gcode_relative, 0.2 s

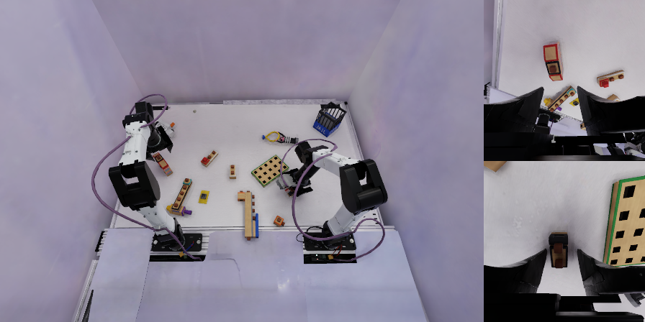R 228 -196 17, -21 39 -90, 87 49 0, 67. L 341 392 147, 23 18 -96, 57 -82 -2, 70. Camera -178 27 953, 51 1 -86, 0 -100 -2

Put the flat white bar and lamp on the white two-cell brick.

T1 G91 G1 X-1.5 Y-1.6 Z7.7 A0.0 B0.4 C0.5 S70.3
T2 G91 G1 X5.9 Y-18.9 Z-1.0 A-0.3 B1.3 C-8.1 S70.5
